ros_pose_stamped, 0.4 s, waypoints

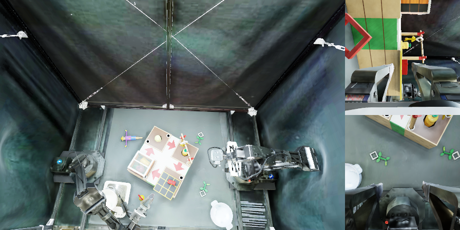R -3 -291 284, 2 23 -97, 100 0 2, 59. L -151 59 94, 88 -47 0, 0 1 100, 29. Camera -220 -21 1244, 43 -1 -90, 3 -100 3
right_pose: {position: {x: -0.0031, y: -0.2908, z: 0.2842}, orientation: {x: -0.702, y: -0.703, z: -0.086, w: 0.074}}
right_gripper: {position: 0.0588}
left_pose: {position: {x: -0.1511, y: 0.0589, z: 0.0943}, orientation: {x: 0.603, y: 0.366, z: 0.359, w: 0.611}}
left_gripper: {position: 0.0286}

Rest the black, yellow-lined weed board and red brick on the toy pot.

right_pose: {position: {x: -0.0031, y: -0.2906, z: 0.2843}, orientation: {x: -0.702, y: -0.703, z: -0.087, w: 0.075}}
right_gripper: {position: 0.0598}
left_pose: {position: {x: -0.1207, y: 0.0409, z: 0.0933}, orientation: {x: 0.599, y: 0.369, z: 0.371, w: 0.607}}
left_gripper: {position: 0.0282}
